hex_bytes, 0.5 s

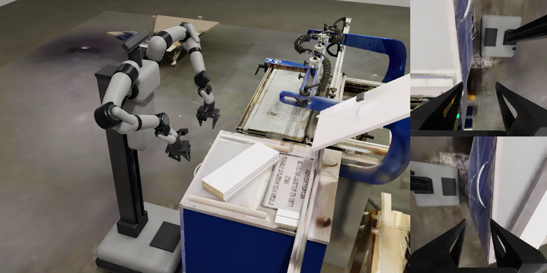R -96 1132 1470, 33 93 14, 91 -27 -31, 48. L 10 1124 1744, -9 99 -11, -95 -5 32, 64. Camera 1166, 0 56 83, 100 0 0

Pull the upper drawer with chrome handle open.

8C17B491F70F8D67BD8CA7ED84484082D887806618
